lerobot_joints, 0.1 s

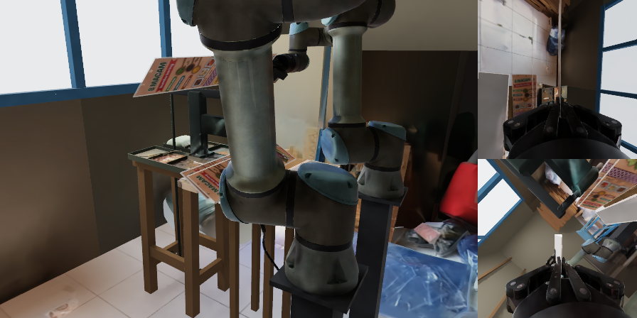R joints 45 -81 92 -15 -43 -220, 425 -235 365, 1 100 -5, -73 -2 -68, 3. L joints 19 -117 110 -102 -50 29, 406 48 395, 69 -1 -73, 73 -3 69, 3. Camera -206 924 421, 52 -81 -29, -84 -54 0
{"right_j1.pos": 45.5, "right_j2.pos": -81.0, "right_j3.pos": 92.2, "right_j4.pos": -15.1, "right_j5.pos": -43.3, "right_j6.pos": -220.0, "right_grip.pos": 3, "left_j1.pos": 19.4, "left_j2.pos": -117.4, "left_j3.pos": 110.0, "left_j4.pos": -101.5, "left_j5.pos": -50.4, "left_j6.pos": 29.1, "left_grip.pos": 3}

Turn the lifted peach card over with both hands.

{"right_j1.pos": 45.9, "right_j2.pos": -80.6, "right_j3.pos": 90.7, "right_j4.pos": -14.2, "right_j5.pos": -42.6, "right_j6.pos": -225.6, "right_grip.pos": 0, "left_j1.pos": 16.1, "left_j2.pos": -119.7, "left_j3.pos": 113.7, "left_j4.pos": -104.2, "left_j5.pos": -44.1, "left_j6.pos": 27.3, "left_grip.pos": 0}
